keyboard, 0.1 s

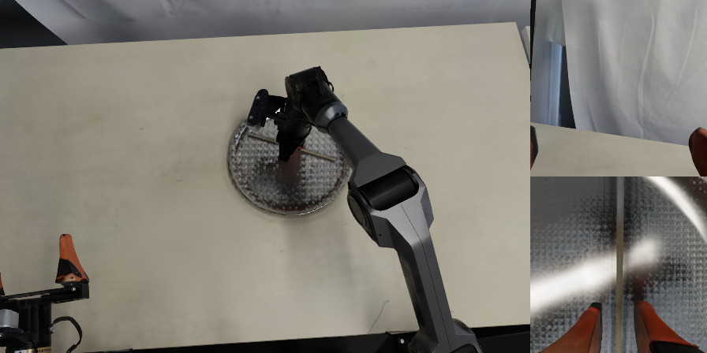R 51 951 451, -9 100 2, 31 1 95, 22. L -339 700 160, -13 -10 99, 99 -11 12, 100. Camera 982, 0 93 36, 100 0 0

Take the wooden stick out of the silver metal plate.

R> d3 f1 s2 z2
